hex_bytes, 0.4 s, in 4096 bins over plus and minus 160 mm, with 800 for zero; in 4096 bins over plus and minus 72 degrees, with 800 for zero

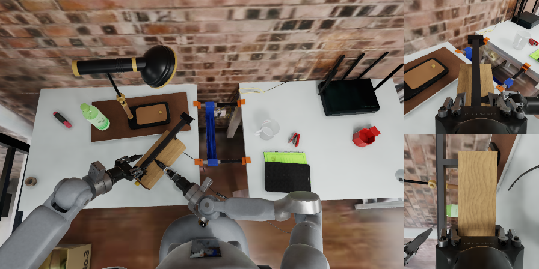R -189 1054 217, -75 12 65, 13 99 -3, 60. L -223 950 206, 55 66 52, 75 -12 -65, 45. Camera 1148, 0 95 31, 100 0 0

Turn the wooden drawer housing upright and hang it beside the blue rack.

800800800800800800CFD8067E79B28008028018CF
